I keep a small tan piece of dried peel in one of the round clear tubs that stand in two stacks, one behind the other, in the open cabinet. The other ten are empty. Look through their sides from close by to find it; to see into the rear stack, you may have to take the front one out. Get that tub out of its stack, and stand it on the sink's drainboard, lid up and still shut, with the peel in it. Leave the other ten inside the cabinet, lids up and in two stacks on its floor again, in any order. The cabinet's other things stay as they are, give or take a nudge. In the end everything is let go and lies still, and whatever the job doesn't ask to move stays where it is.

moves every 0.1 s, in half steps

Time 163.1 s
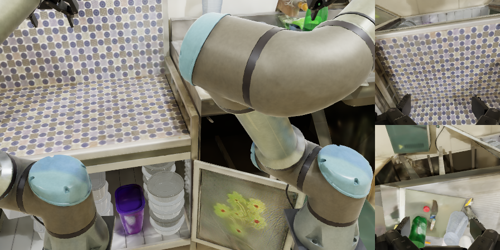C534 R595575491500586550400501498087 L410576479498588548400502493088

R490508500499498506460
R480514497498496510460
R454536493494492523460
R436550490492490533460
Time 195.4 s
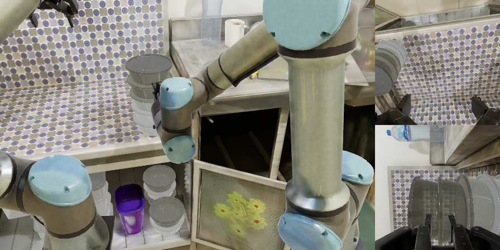C534 R473628491475499597499600501026 L410576479498588548400502493088

R510556467
R509594480
R504608493
R504618501
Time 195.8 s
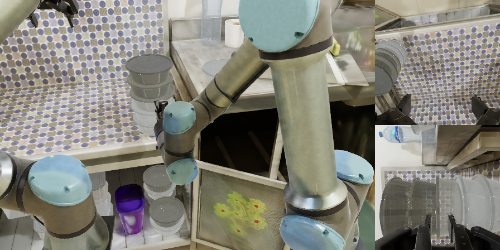C534 R474644488475499597499600501026 L410576479498588548400502493088

R504616501
R504602501
R503590503
R501560502
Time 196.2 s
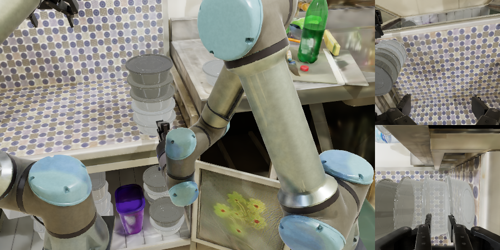C534 R475662488475499597499600501026 L410576479498588548400502493088

R502542500
R500518500
R500510500
hold
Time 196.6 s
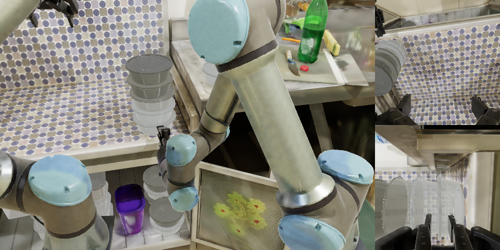C534 R475665488475499597499600501026 L410576479498588548400502493088

hold
R498502508
R496502517
R492500531
R490502539
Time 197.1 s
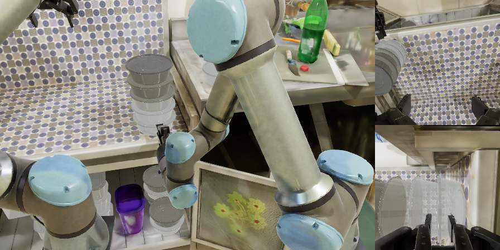C534 R474665492474499597499600501026 L410576479498588548400502493088

R492502533
R495502521
R498500510
R499500504
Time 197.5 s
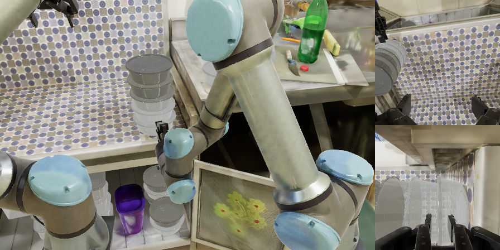C534 R473666495474499597499600501026 L410576479498588548400502493088

hold
hold
hold
R500500500500500498473
R500500500500500498473
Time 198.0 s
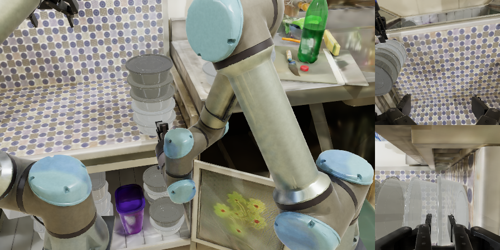C534 R473666495474499597499600501026 L410576479498588548400502493088

R500500500500500500474
R500500500500500500489
R500500500500500500492
R500500500500500500492
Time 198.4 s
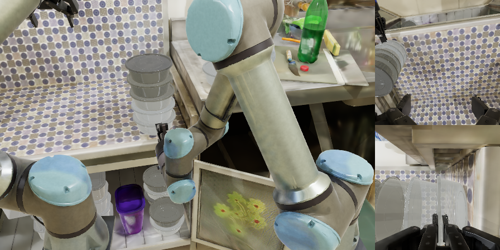C534 R473666495474499597500600501008 L410576479498588548400502493088

R500492500500500500492
R500486500
R500478500
R500478500
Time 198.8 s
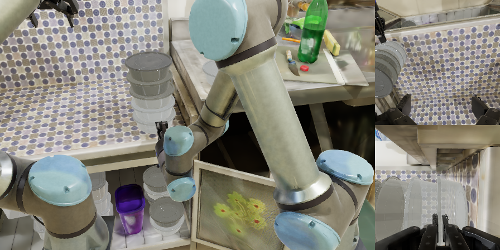C534 R473663495474499597500600501008 L410576479498588548400502493088

R500484500
R500492500
hold
hold
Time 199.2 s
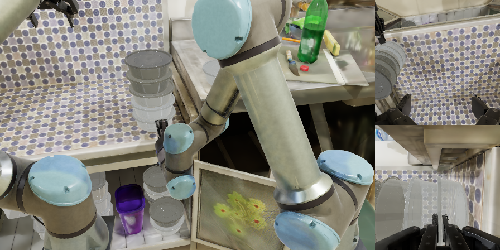C534 R473662495474499597500600501008 L410576479498588548400502493088

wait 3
R502498492
R504496484
R509490465500496500492
R512484450
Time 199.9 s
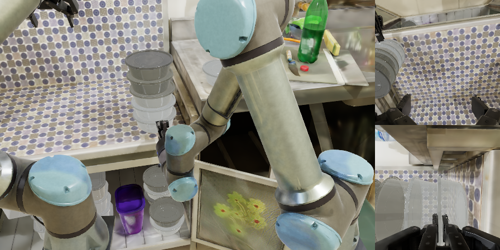C534 R475661491473499596500600501008 L410576479498588548400502493088

R515484421500490500492
R518488403500490500492
R523492380500484500492
R526492368500484500492
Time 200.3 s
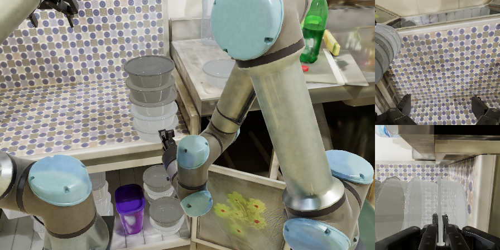C534 R478659473466499594500600501008 L410576479498588548400502493088

R528506361500480500492
R526518362500480500492
R521566392500478500492
R517606424500480500492
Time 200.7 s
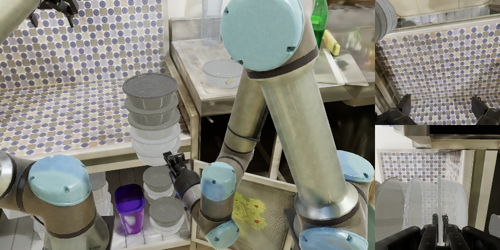C534 R482662451456499590500600501008 L410576479498588548400502493088

R510642469500484500492
R504644491500486500492
R503650505498490500492
R503650505498490500492
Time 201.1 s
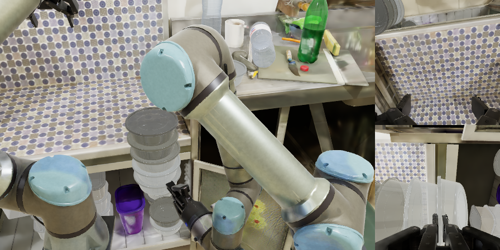C534 R484692448447499584499600501008 L410576479498588548400502493088

R503650503500494500492
R505652503
R504652499
R506650499
